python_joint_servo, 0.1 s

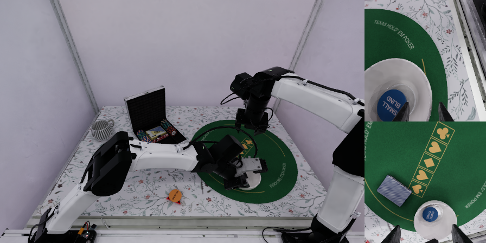R joints 32 105 104 -82 9 48, 320 -226 201, 19 -7 -98, -28 -96 1, 57. L joints -70 138 113 -19 14 19, 176 -209 89, 1 -74 -67, -99 6 -9, 31. Camera -161 16 656, 76 1 -64, 1 -100 0
right.servo_j([0.564, 1.824, 1.813, -1.430, 0.153, 0.836])
right.gripper.move(0.057)
left.servo_j([-1.228, 2.406, 1.967, -0.332, 0.243, 0.340])
left.gripper.move(0.031)

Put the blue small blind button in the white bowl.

right.servo_j([0.564, 1.824, 1.813, -1.431, 0.152, 0.836])
right.gripper.move(0.056)
left.servo_j([-1.226, 2.346, 1.962, -0.360, 0.245, 0.340])
left.gripper.move(0.032)
